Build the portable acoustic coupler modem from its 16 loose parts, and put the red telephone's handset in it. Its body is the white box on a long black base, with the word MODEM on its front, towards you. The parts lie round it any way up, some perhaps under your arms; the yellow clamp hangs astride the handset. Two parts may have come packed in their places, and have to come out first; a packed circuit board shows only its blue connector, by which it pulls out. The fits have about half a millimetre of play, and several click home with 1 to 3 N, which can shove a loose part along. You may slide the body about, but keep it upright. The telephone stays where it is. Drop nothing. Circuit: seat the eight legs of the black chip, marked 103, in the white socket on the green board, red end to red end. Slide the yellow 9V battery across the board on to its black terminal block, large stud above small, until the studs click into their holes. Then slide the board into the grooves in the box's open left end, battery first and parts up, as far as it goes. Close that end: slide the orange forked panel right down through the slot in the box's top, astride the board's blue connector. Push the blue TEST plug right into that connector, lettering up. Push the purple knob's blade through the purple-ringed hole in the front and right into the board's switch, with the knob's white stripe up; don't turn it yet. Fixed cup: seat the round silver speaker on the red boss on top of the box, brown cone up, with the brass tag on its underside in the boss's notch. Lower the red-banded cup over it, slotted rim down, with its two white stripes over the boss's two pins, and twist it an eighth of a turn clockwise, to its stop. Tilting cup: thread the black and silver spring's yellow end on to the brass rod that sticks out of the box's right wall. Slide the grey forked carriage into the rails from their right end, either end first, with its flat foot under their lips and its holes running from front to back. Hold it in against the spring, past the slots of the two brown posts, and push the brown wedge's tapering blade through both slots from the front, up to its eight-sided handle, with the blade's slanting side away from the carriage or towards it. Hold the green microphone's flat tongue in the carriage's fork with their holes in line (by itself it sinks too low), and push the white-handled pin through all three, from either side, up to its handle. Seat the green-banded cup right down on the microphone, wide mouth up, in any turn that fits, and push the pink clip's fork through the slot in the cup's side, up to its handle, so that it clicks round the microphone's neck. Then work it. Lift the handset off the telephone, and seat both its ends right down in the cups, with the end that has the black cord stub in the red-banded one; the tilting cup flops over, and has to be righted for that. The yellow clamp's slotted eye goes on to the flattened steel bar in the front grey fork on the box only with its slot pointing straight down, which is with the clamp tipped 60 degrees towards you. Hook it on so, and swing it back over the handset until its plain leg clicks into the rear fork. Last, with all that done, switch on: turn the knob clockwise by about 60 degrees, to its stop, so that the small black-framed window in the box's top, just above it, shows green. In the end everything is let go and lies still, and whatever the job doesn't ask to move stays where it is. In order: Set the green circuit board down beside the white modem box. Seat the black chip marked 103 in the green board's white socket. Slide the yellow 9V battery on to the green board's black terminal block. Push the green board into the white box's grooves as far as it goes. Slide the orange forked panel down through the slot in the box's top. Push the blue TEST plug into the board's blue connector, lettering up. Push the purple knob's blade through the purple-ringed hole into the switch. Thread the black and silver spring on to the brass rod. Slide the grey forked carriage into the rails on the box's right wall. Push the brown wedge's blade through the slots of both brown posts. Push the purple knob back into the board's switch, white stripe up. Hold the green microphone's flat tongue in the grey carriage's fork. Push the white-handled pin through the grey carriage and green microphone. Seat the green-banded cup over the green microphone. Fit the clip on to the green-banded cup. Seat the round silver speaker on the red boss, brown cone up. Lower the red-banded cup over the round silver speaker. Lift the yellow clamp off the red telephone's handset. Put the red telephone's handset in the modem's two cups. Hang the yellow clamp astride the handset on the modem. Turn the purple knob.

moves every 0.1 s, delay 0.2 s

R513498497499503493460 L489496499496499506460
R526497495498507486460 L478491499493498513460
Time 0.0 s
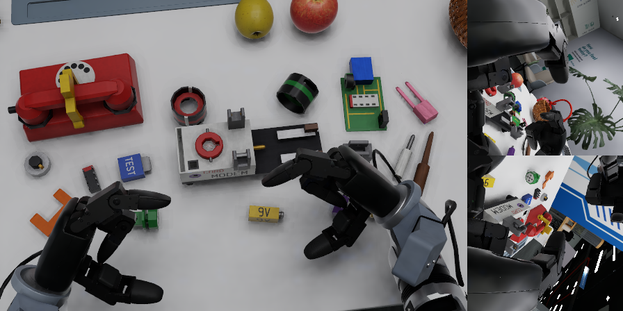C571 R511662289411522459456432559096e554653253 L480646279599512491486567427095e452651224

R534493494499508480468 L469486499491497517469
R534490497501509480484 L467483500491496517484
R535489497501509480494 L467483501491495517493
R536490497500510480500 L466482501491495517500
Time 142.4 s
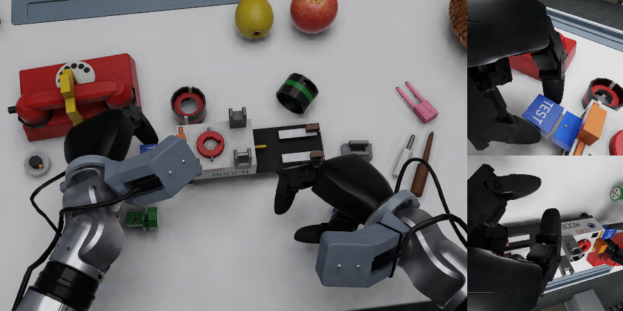C571 R511677293440576477444480580027e571644249 L471685319544590504509500400031e447649252

hold
hold
hold
L501500501500500500507
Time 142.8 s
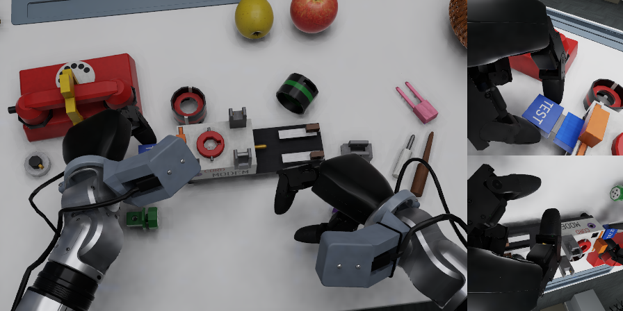C571 R511677293440576477444480580027e571644249 L471685319544590504510500400031e447649252

L502500501
L504500501
L505499501500500499500
L506499501
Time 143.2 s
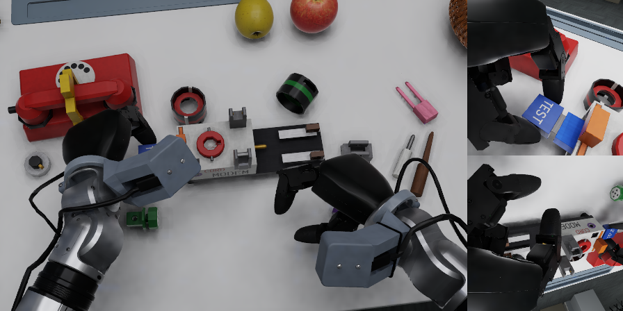C571 R511677293440576477444480580027e571644249 L471685319544590504510499401031e447649252

L507498501
L508498501500502499500
L508498501
L507499501
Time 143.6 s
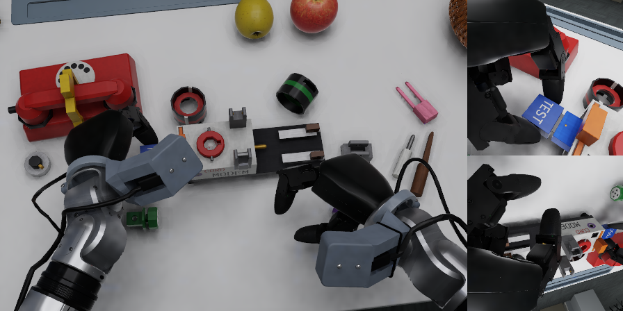C571 R511677293440576477444480580027e571644249 L472685319544589504511499401031e448649252

L505499501
L505499501
L505499501
L505499501
L505499500
L504499500
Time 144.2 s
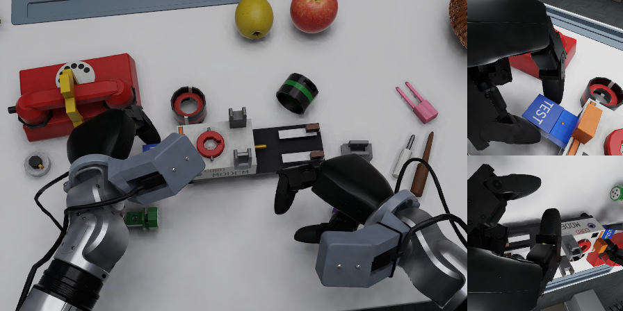C571 R511677293440576477444480580027e571644249 L472685319544590504511499401031e448649253

L504499500
L504499500
L504499500
L503499500
L502499500
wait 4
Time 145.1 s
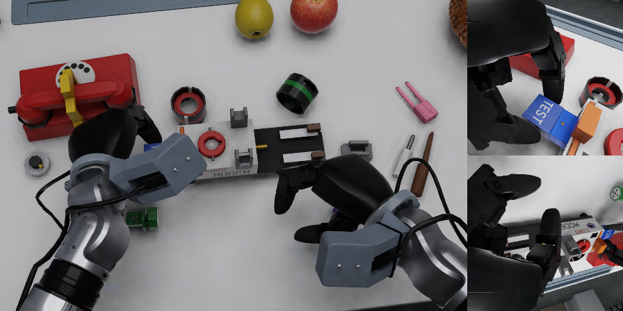C571 R511677293440576477444480580027e572643248 L473685320544590503510499400031e448649253

R514493500502499500500 L500499500501500500520
R527487499504499500500 L500499501501500500520
R530483499505499501500 L499500501501499501514
R528478499507499503500 L489505500499496503510
R530476500508499503500 L490505500499496503508
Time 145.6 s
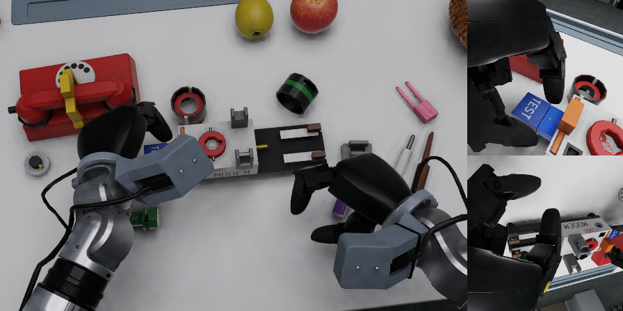C571 R519675292442578479443479579027e575640247 L476684320547588504506501400039e448649253

R528477500507499503500 L493503500499498502506
R528475501508499503500 L493497499499498501506
R531473501509499502500 L495489499500499501505
R529474501508499501500 L496486499500500500505
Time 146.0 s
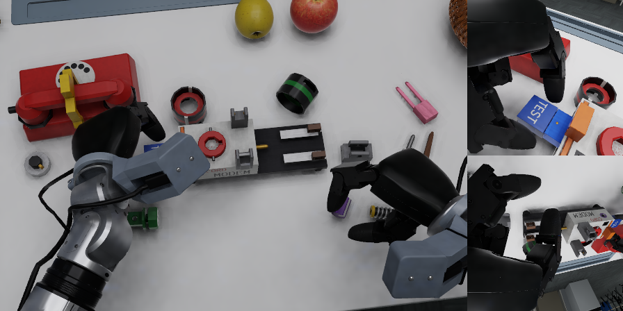C571 R529668291440578483442472576027e580632243 L474685320545589504509500400041e448649253

R525469501510499502500 L498487499501503501505
R523465500512500502500 L498489499502506502505
R521467500512500502500 L499490500503507502505
R511462501513499502500 L501491500505510504505
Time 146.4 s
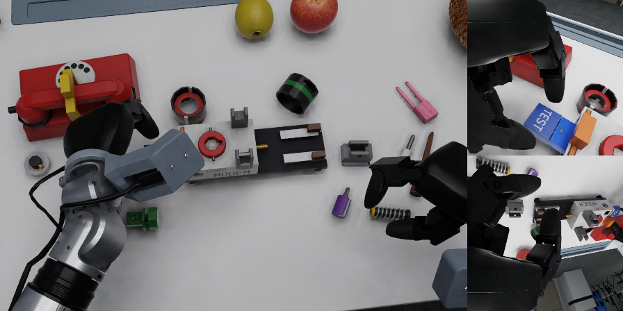C571 R538660290441580490440464571027e584625240 L472681319543590504507500400041e446648253

R503457501515498502500 L503491499506513505505
R499460500514499501500 L503492499506513505500
R498472503510499502500 L507490498506515505500
R500485504505500502500 L510487498507517506500
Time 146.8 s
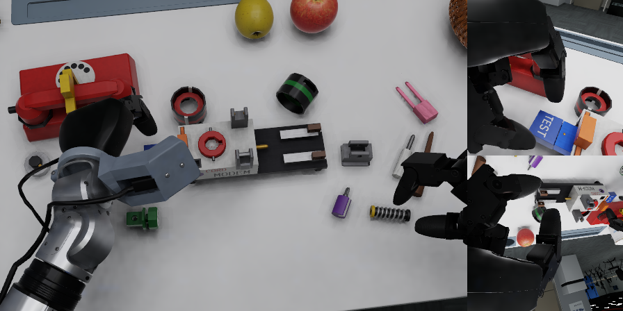C571 R541649289440580499439454565027e585618237 L472678319539592503495506400042e443646252

R502493504 L513483496509519508500
R503496503 L517481494509520508500
R503497503 L522480492509520508500
R503498503 L525479491509520508500
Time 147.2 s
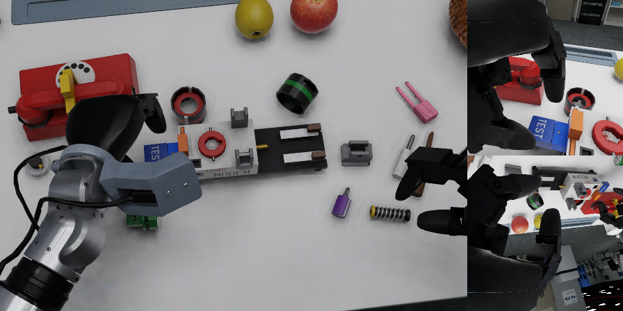C571 R540646289439579502439451562027e585616236 L475674317531595504474513404042e440643253

R503498503 L530480489509520508500
R502499502 L532481488508519508500
L536484487508519508500
L537486486508519508500
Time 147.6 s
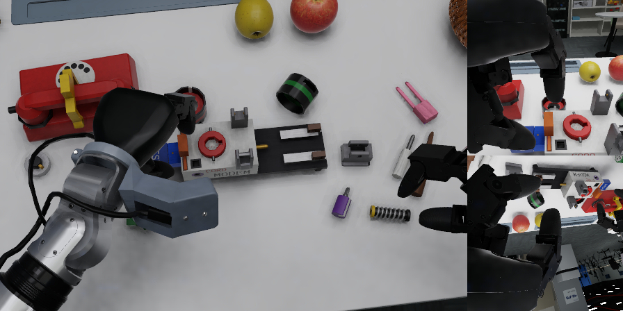C571 R540645290438579503440451562027e585616236 L484667314523597507450518415042e439641255

L526492490505512505500
L526496489505512505500
L531498488506513506500
L526497490506512505500
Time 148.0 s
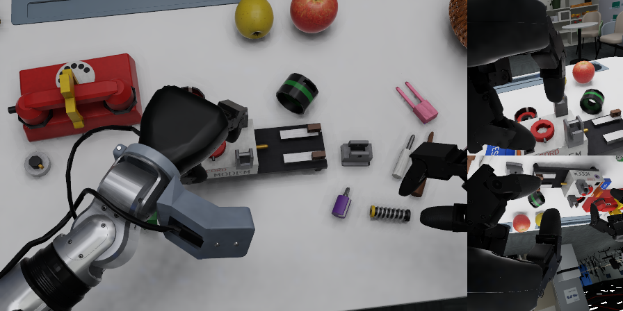C571 R540645290438579503440450562027e585616236 L495664310517598511435519427042e441641259

L527501489506512506500
L530504488506514506500
L527503490505512505500
L526509490505512506500
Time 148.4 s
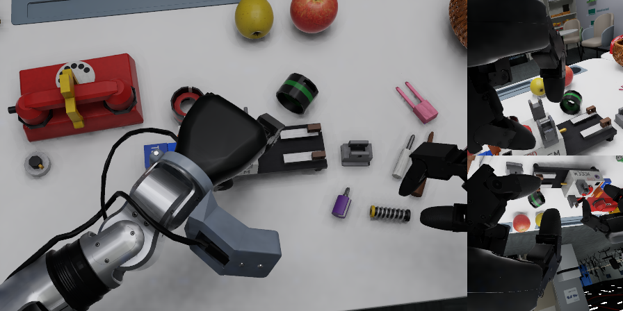C571 R540645290438579503440450563027e585616236 L507664306512598517421520442042e446642263

L529512489506513507500
L526510491505511506500
L525514491506512506500
L527517490506514507500
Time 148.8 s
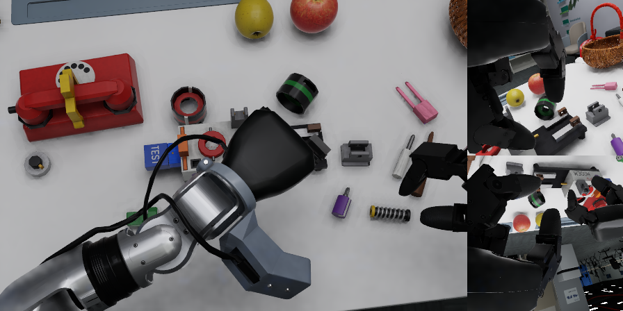C571 R541645290438579503440450563027e585616236 L515667303508598520413517454042e451643266

L523514492505512505500
L521517493505513506500
L523520492507515506500
L527524491508518508500
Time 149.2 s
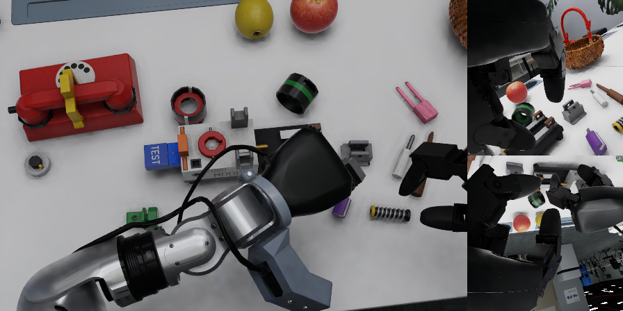C571 R541645290438579503440451563027e585616236 L522672301504597525406513467042e457644269

L522524492508518508500
L513517495505512506500
L510515496504512505500
L510513497505512505500
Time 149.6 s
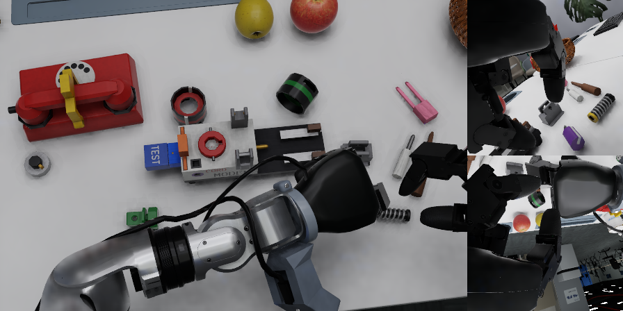C571 R541645290438579503440451563027e585616236 L529680299502594534401506487042e463643271

L510512497505512505500
L507511498505512505500
L506510499504511504500
L506508499504511504500
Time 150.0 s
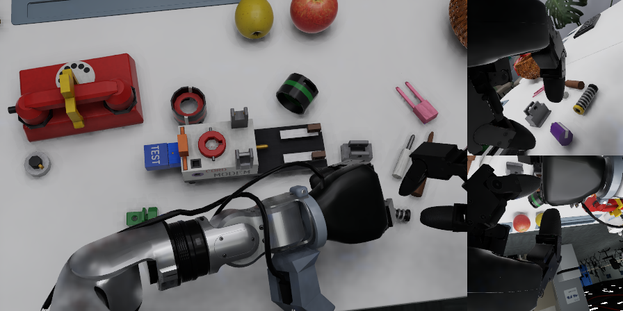C571 R541645290438579503440451563027e585616236 L532684298501592540400500503042e467642273

L505506499503508503500
L503506500503509504500
L503506501504511504500
L503507501504512505500
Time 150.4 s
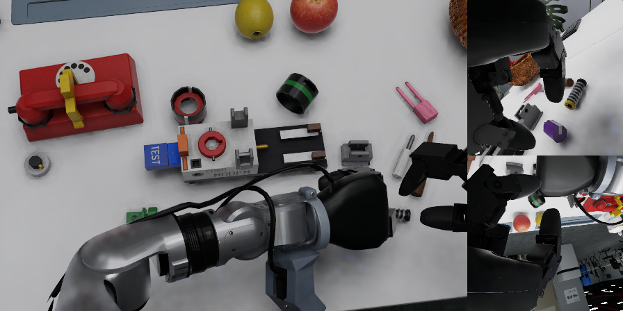C571 R540645290438579503440450563027e585616236 L533687298501590543401495513042e469641275

L502505500502508503500
L502502500501504501500
L501500500
L502499500
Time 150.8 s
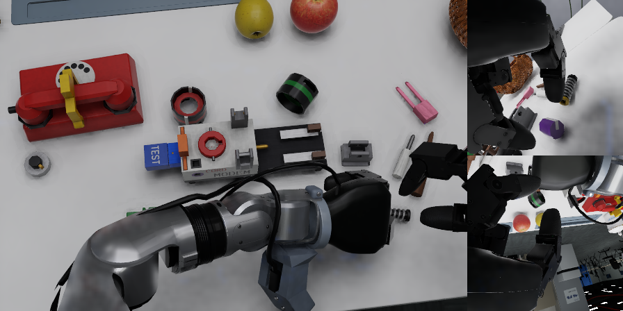C571 R540645290438579503440450563027e585616236 L533689299502588547403490523042e471639276

L502498500
L502498500
L502498500
L502498501
L501499501
hold
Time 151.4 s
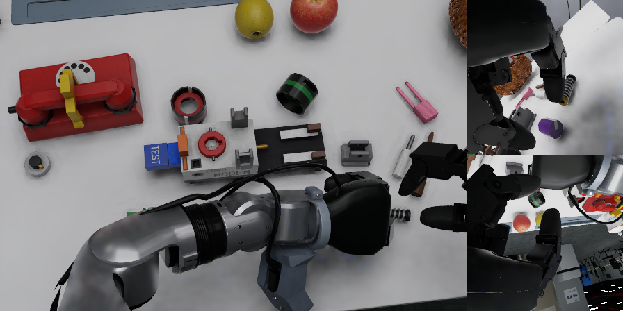C571 R540645290438579503440450563027e585616236 L533689299502588547403490524042e471639276

hold
hold
L500505501499499500491
L500509502499499500491
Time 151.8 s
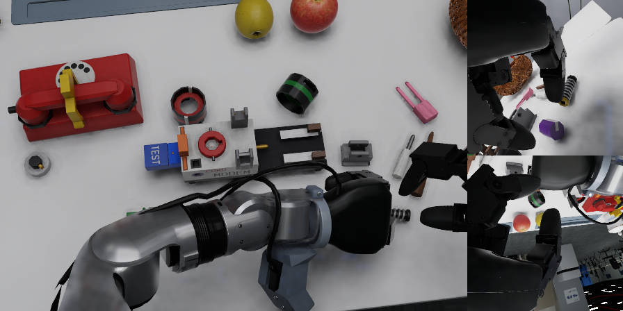C571 R540645290438579503440450563027e585616236 L533689299502588547403490523042e471639276

L499511503499499501494
L498511502
L498509500
L498509499
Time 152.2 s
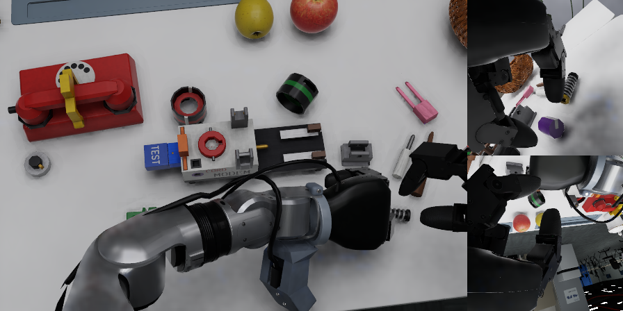C571 R540645290438579503440450563027e585616236 L533691300502589546403491522038e473640276

L498509499
L498510499
L498510499
L498509499
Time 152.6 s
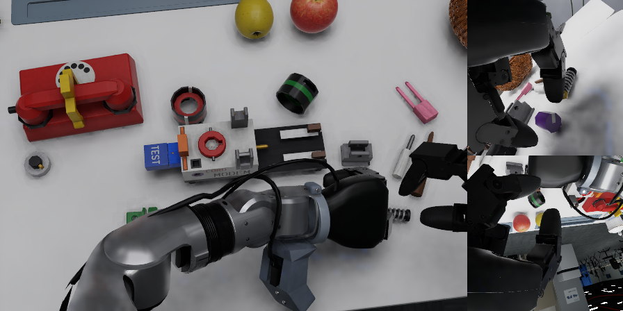C571 R540645290438579503440450563028e585616236 L533693301502589546403491522038e474640275

L498506498
L499504497
L499504497
L499504497
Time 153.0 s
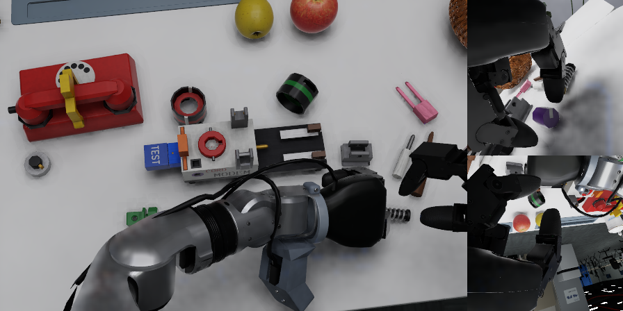C571 R540645290438579503440450563028e585616236 L533694301502589546403491522038e475640275

L499504497
L499502498
hold
hold
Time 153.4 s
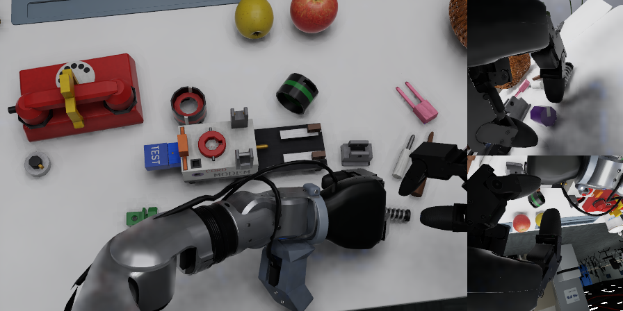C571 R540645290438579503440450563028e585616236 L533694301501589546403490522038e475640275

L500500499500501500469
L500500499500501500469
L500500500500500500478
L500500500500500500491
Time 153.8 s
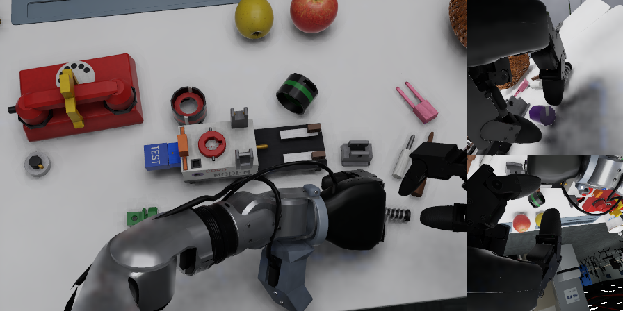C571 R540645290438579503440450563028e585616236 L533695300501589546403490523018e475640275

L500500500500500500491
L500500500500500500491
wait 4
L500499500500499499490
L500497500500499498490
L500496501500498497490
L500495501499498496490
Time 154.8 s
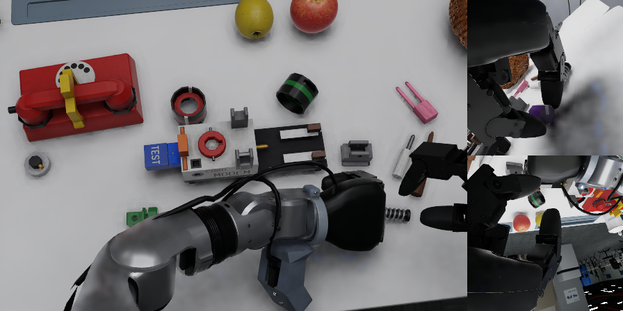C571 R540645290438579503440450563028e585616236 L533694300502589546403490523018e474641275

L500495501499497496490
L500495501499497496490
L500494500499497495490
L499494501499497495490
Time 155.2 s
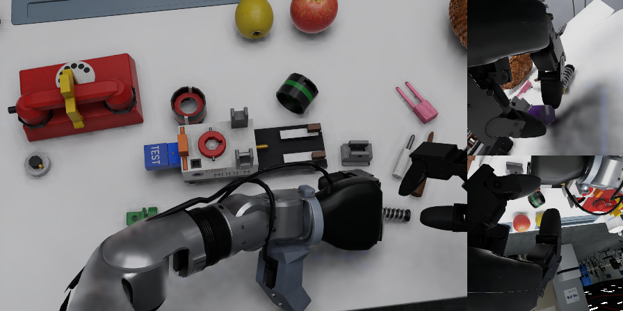C571 R540645290438579503440450562028e585616236 L533693300504589546402494521018e472641275

L497493501499496494490
L495491500498495492490
R491507509494500496500 L484488500498493488490
R481514517487499492500 L476485499497492484490
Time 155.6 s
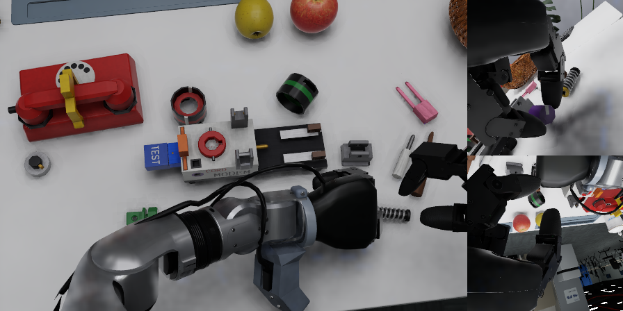C571 R540645290438579503440450562028e585616238 L531692300507589545401500517018e468642273

R477519519483499491500 L469484499498492483490
R480523515481500492500 L468482499498493484490
R484523511482501492500 L469483500499494485490
R483522512482500492500 L468484500499494486490
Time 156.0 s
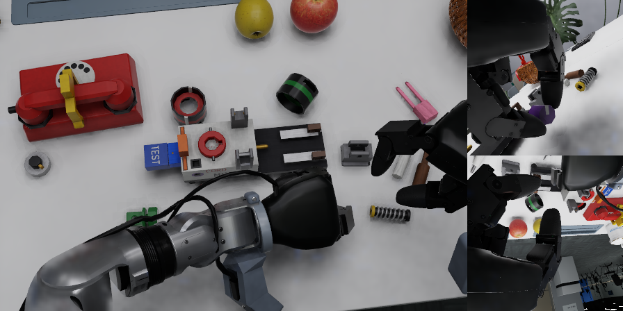C571 R533648297446584492434464565028e585618247 L519689299517588544401515506018e456643269

R482522513482500491500 L466486500499494487490
R484519513485500492500 L469488500499495489490
R488520514485500490500 L469488500499495488490
R487520516486499489500 L466490500498494487490
